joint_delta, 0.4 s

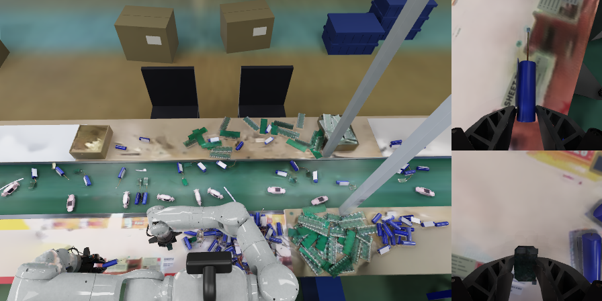R joints -17 -109 -10 -68 170 19 -81, 242 214 48, -11 -2 -99, 28 -96 -1, 24. L joints -88 -26 156 -93 -42 -33 -32, 157 501 46, 13 -37 -92, -94 -34 1, 21. Camera -89 -37 1340, 55 -2 -83, -2 -100 1

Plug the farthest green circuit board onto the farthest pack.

R466515549505495352482496 L492450491395491579541479
